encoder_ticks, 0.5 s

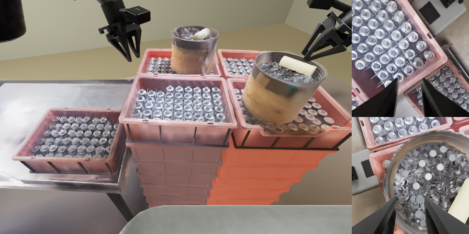R joints -47 77 -18 -109 23 38 -84, 519 -299 1213, 17 45 -88, 94 -34 0, 33. L joints -93 27 -86 -34 41 -43 -100, 547 187 1196, -22 -27 -94, -77 64 -1, 28. Torso joints 709. Base. Camera 65 62 1432, 70 0 -71, 0 -100 0
1516,2923,1843,807,2315,2479,1090,33,992,2352,1069,1659,2511,1564,916,28,709,0,0,2048

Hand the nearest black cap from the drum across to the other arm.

1516,2923,1843,807,2316,2479,1090,34,992,2352,1069,1659,2511,1564,916,29,709,23,-2,2048
